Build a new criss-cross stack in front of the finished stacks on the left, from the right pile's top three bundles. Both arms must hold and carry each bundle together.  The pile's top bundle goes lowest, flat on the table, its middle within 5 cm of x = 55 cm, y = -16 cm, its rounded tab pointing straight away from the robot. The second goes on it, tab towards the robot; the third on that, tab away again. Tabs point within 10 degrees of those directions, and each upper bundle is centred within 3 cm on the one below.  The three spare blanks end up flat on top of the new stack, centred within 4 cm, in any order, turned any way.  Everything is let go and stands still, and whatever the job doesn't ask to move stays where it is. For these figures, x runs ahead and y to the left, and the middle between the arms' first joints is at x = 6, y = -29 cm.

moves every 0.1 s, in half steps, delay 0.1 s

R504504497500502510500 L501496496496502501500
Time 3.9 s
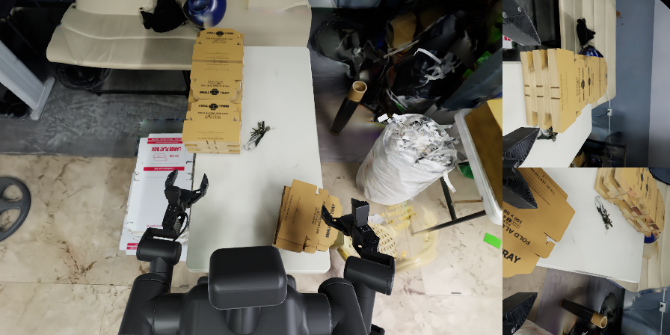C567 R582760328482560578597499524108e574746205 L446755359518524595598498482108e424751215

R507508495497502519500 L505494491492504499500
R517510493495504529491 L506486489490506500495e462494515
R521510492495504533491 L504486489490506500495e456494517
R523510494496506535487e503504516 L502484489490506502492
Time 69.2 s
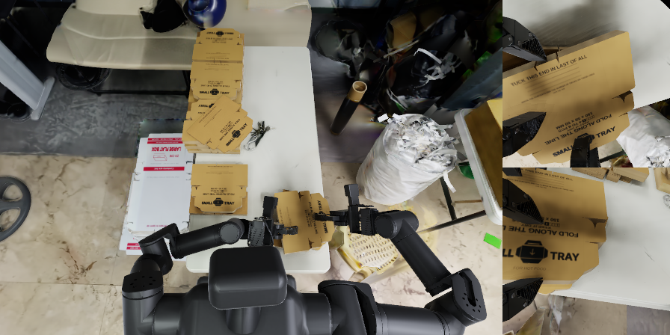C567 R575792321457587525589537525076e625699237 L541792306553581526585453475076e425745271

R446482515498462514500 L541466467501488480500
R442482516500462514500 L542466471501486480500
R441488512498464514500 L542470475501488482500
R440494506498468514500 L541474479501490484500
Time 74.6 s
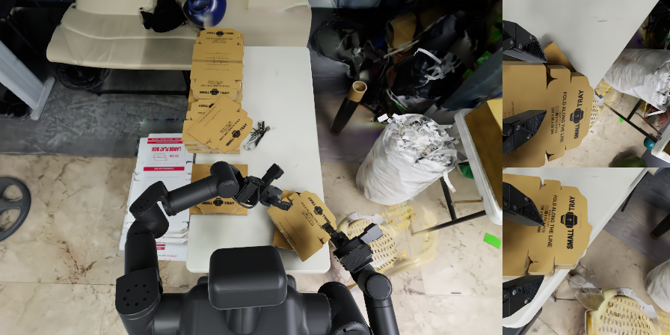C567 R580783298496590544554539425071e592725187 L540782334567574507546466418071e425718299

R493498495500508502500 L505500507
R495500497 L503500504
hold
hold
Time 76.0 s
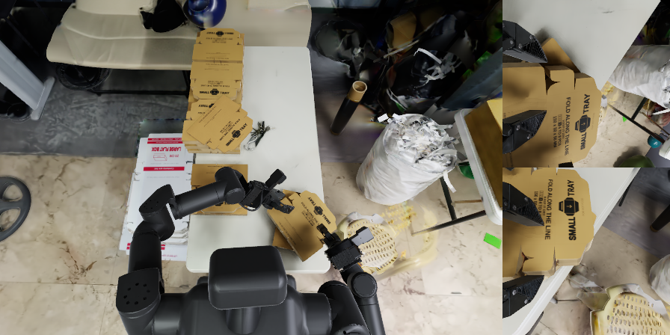C567 R576795301497590544550540423071e586730189 L544794332567574506543468416071e430722298

R481490517505498503500 L523496466493506497500
R479486520507498505500 L529492455493508495500
R475484522509496505500 L534488450493508493500
R472480527509496507500 L539484445490508491500
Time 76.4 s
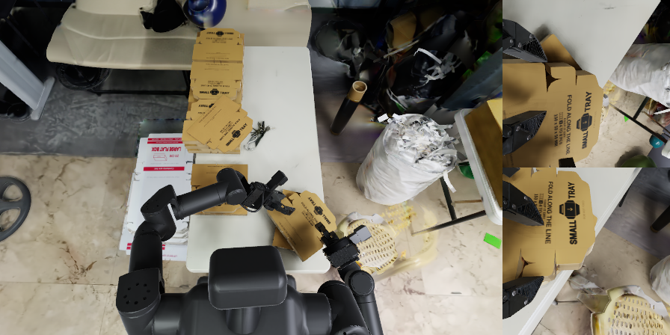C567 R576795302498589545550540423074e586731190 L544794332566575506543468416073e430722298

R474472525509496507500 L540474447490510489500
R474466525509496507500 L538466449490510489500
R476444524509496507500 L538444449490510489500
R475426522511496506500 L538424451492508489500
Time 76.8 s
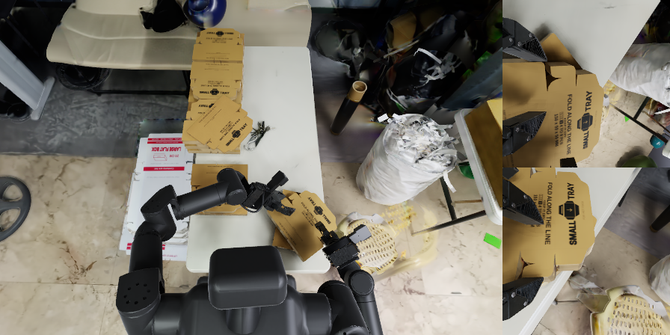C567 R576793301498590544550539423075e586731190 L544793331566575505543468416075e430722298

R476416524511494506500 L537414453492508489500
R475420518509494507500 L536414451490510489500
R475444520509494505500 L536438451492510489500
R475466520511496504500 L536460451492510489500
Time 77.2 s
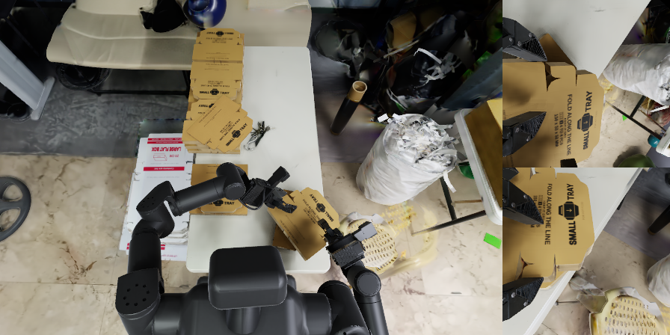C567 R576782302498589545550540423075e588730190 L545782332566575506544468416075e429719299

R475480518509496507500 L534476448490510491500
R473480519509496507500 L534476450490510491500
R473480519509494507500 L534476450490510491500
R473480519509494507500 L534476450490510489500
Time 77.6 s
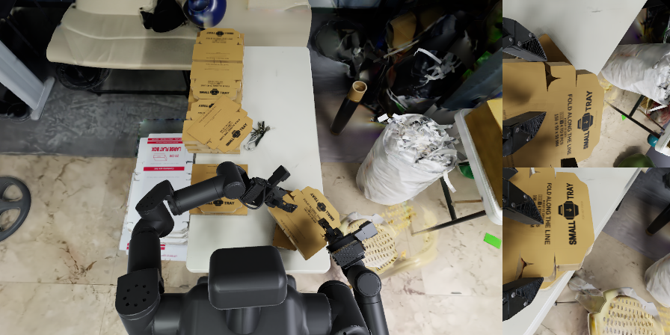C567 R576782302499589545550540423075e588730190 L545782332566575506544469416075e429718300

R474482516509494507500 L536476449490510489500
R474482516507494507500 L536478449490508489500
R473482519507496507500 L534478450490508489500
R475482518507496507500 L534478450490510489500
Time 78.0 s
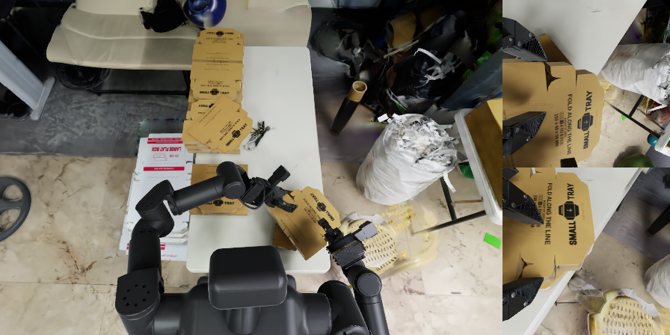C567 R576782302498589545550540423075e589730191 L545782332566575506544468416075e428719299

R456480530509490507500 L515476455490504489500
R440480539509484507500 L493476459490498489500
R425482549509478507500 L473476462490494489500
R421482552507476505500 L467476463490492489500
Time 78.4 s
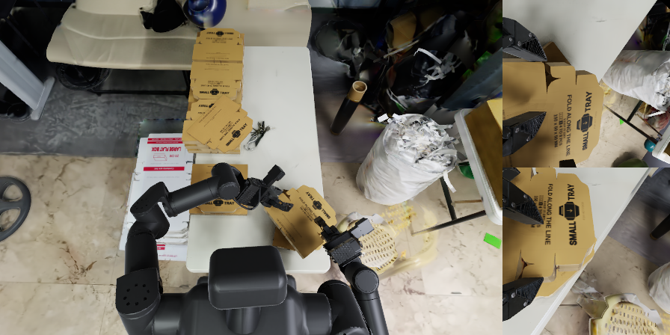C567 R570782306495589545555540427075e591732196 L537782334566575511549468419075e422720297

R427480547507480505500 L476476464490494489500
R425480549509480507500e526514558 L476476466492494489500
R419482550507478507500e527512564 L470476468492492489500
R415482551507476507500 L466478469492490489500
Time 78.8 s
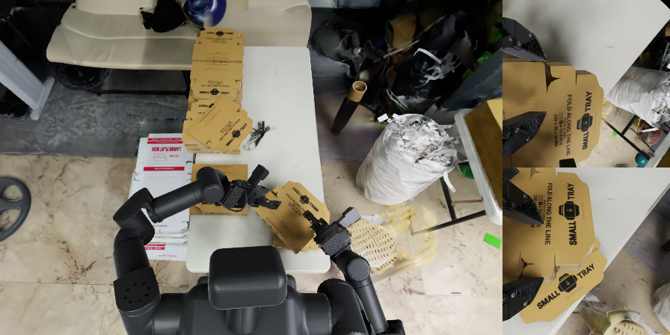C567 R560782313490589544564540434075e594736206 L524782336564575518558468425075e410721292

R413482551508476509500 L467478471492490489500e453514459
R411482549508476509500 L467478471492490489500e455514459
R411482547506476509500e509512580 L469480473492490489500
R409480548506476509500e510508583 L471480474494490489500
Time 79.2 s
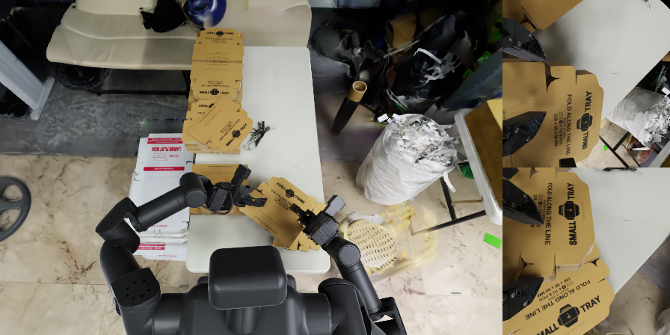C567 R548782320484589542572540443075e596739220 L509782339561575527568469434075e400721284

R407480548506476509500 L472478476494490489500
R404480547506476509500 L472478476494490489500
R428480530506484509500 L499478472494498487500
R428478530506484509500e497500557 L502478473494498487500
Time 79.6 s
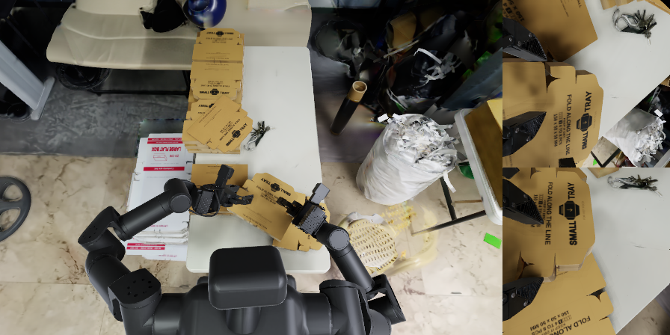C567 R537782327479589541578540452075e596741234 L496781342557575534575469442075e391719277

R415482535504480510500e496498572 L490478475494494487500
R402480543504474510500 L476478480496490488500
R424478529504482512500 L502480475496498488500
R423476527504484512500 L504480477496498488500
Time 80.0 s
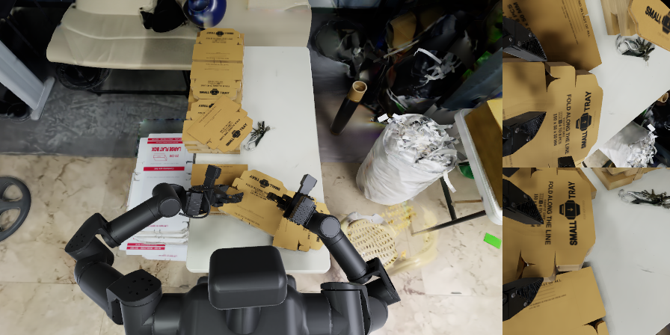C567 R527782333475589538583540460075e594741246 L485781343554574540581469450075e385717271

R412480531504480512500e478498564 L495478481496494487500e483500470
R395476538504476512500e473494578 L479480485496490488500e478496463
R421476525504482512500 L505480483496496488500
R419474524504482512500 L505480483496496488500
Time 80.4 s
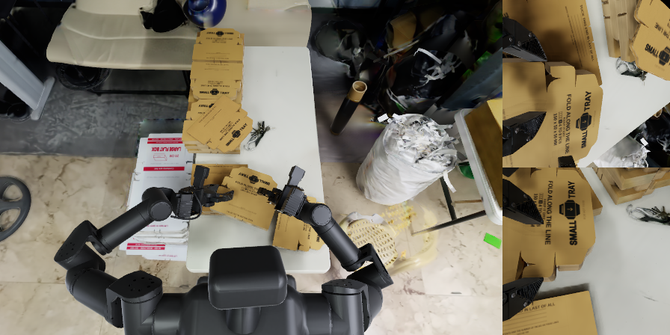C567 R518782339472590535586539468075e590740257 L475781345550574545585469457075e380715265

R405478528502478512500 L496478487498492486500
R388474535502474514500 L478480491498490488500
R414472521504482513500e478486550 L506480487498498488500
R416474520504484513500e478484548 L510480486498496488500
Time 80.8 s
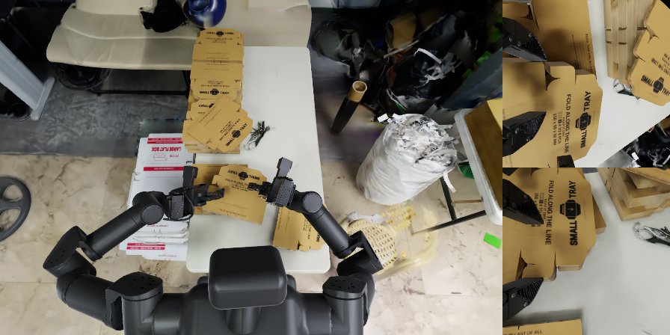C567 R508782345469590532589539477075e584739267 L465781347545574550589469466075e376711261

R404478522502478512500 L500480490498492488500
R387474527500474514500 L485482494498490488500
R409470515502482514500 L507480493500498488500
R411474515502484514500 L511484492500498488500
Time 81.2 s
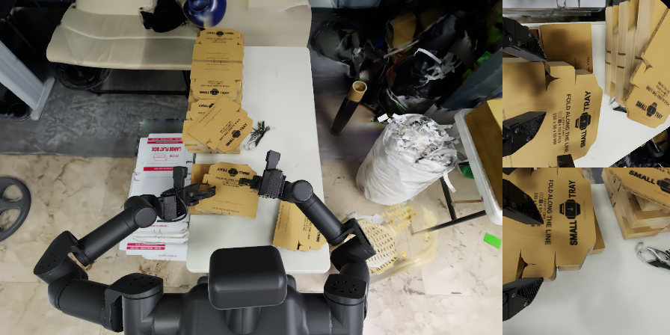C567 R499783351466590529591539485075e579735276 L456781348540574554591469475075e373708257

R398482519500478514500 L501488496500494488500
R397478517500478514500 L501486496500494488500
R411476513502482514500 L508488497500496488500
R417480510502484512500e468476538 L506492499500496490500
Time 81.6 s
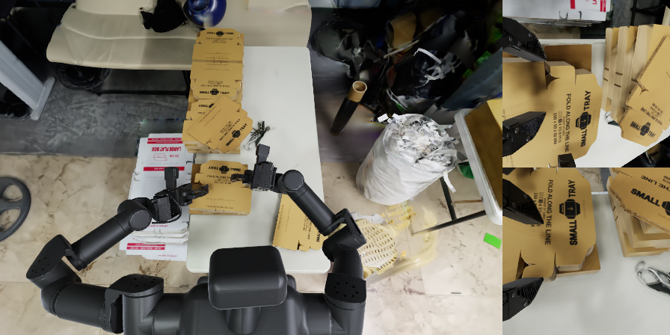C567 R491785356464590525592539493075e573732283 L448782350536574557593468482075e372705254

R438486502502490510500e480480528 L510496496501498492500
R459486499501494508500 L515498495499502492500
R477494494499496508500 L517500493499502494500
R485494496499496506500 L512500496
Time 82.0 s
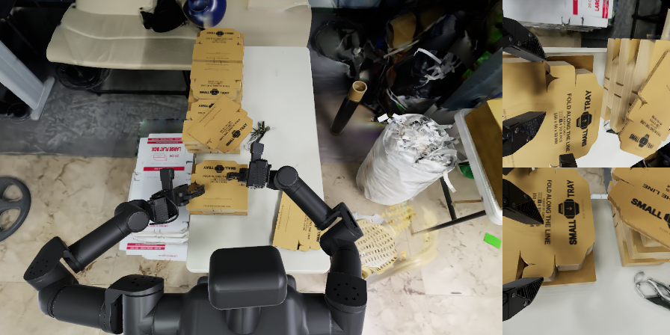C567 R487786357463590525592539495075e571730286 L445784349535574557594468485075e371704253

R491496497 L510500496499502496500
R492496499501498504500 L508498499
R496500499500500502500 L504498501502500498500
R500502500 L500498500
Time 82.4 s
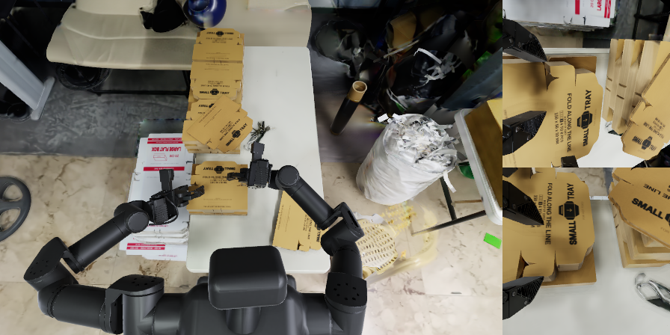C567 R488786358462589524591540496073e571729286 L445785349535574557593467485073e371704253

R504502499500500500500 L498500498500500500500
R508504501 L494502499
R510506500500502498500 L490504500
R508506501 L492502499
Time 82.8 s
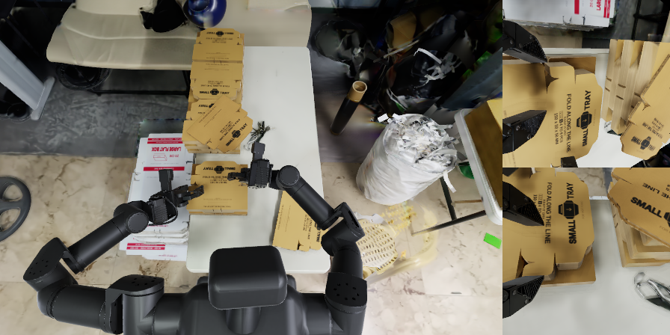C567 R489786358462589525591540496071e572729286 L444785349536574557593467485071e371704253

R504504499e507494503 L494502499
Re507492505
hold
hold
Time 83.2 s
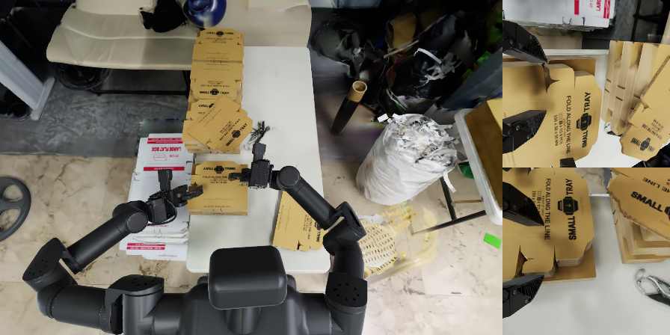C567 R489787358463589525592540495071e573729286 L444785349535574557593467485071e371704253

hold
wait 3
R514476502 L488482500
R527452502 L476464500498498502500
R527454526508512511506 L471444495
